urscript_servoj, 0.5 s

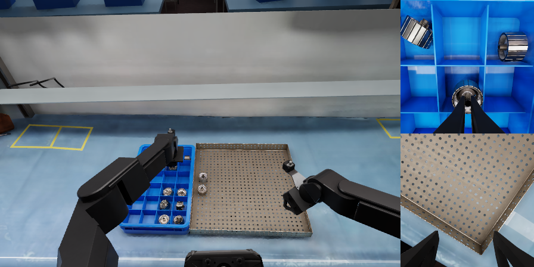R joints -67 61 84 -114 -77 -23 61, 414 -254 140, 29 16 -94, 50 -86 1, 60. L joints 67 -12 -76 43 74 27 -66, 641 150 58, 21 -1 -98, -3 -100 1, 6. Camera -20 20 843, 73 2 -68, 0 -100 -3
servoj([-1.1636, 1.0704, 1.4719, -1.9844, -1.3514, -0.3994, 1.0592]) # right
rq_move(103) # right
servoj([1.1769, -0.2110, -1.3215, 0.7432, 1.2876, 0.4644, -1.1547]) # left
rq_move(239) # left

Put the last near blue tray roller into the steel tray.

rq_move(101) # right
servoj([1.2344, -0.2441, -1.3204, 0.8086, 1.2837, 0.4856, -1.1865]) # left
rq_move(255) # left
